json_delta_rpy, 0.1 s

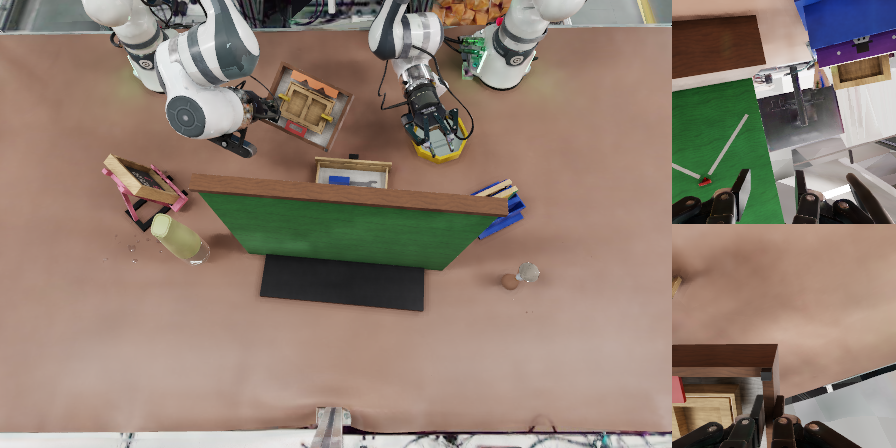R 260 -152 220, -63 22 -74, -44 -89 10, 9. L 367 277 177, 97 24 -2, -23 95 21, 38. Camera 870 30 1042, -34 -1 -94, 0 100 -2

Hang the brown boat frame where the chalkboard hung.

{"right": {"position": {"x": 8.7, "y": -6.7, "z": 16.8}, "rotation": {"roll": 0.1, "pitch": 3.9, "yaw": -3.8}, "grip": 0.00}, "left": {"position": {"x": -6.8, "y": -19.3, "z": 8.4}, "rotation": {"roll": 3.2, "pitch": -2.6, "yaw": -1.9}, "grip": 0.45}}
